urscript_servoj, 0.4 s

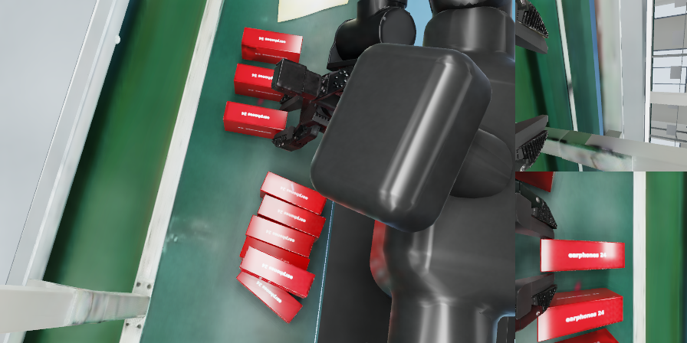R joints 110 -108 -41 -153 -80 -17 -78, 209 -192 41, 52 0 -86, 0 -100 0, 49. L joints 21 10 53 -160 33 65 -36, 374 339 279, 93 -24 -27, -25 -97 2, 82. Camera 183 174 994, 5 -26 -96, -98 -19 0
servoj([1.9191, -1.8830, -0.7226, -2.6773, -1.3989, -0.2905, -1.3644]) # right
rq_move(103) # right
servoj([0.3665, 0.1698, 0.9199, -2.7918, 0.5689, 1.1321, -0.6300]) # left
rq_move(0) # left

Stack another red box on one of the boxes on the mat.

servoj([1.8088, -1.8343, -0.7674, -2.8331, -1.5236, -0.2184, -1.4590]) # right
rq_move(100) # right
